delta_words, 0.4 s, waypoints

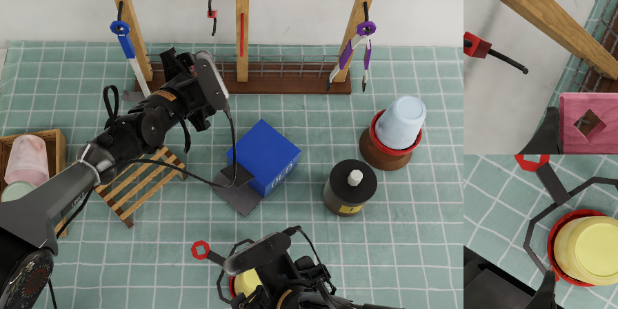R 40 728 119, -21 92 34, 87 1 50, 76. L -60 711 475, 39 53 75, 39 64 -66, 61. Camera 862, -2 91 41, 100 2 0

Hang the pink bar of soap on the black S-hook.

R left 1 tipaway 0 close 1 L right 13 up 21 away 45 tipaway 17 cw 2 tipleft 9 close 13
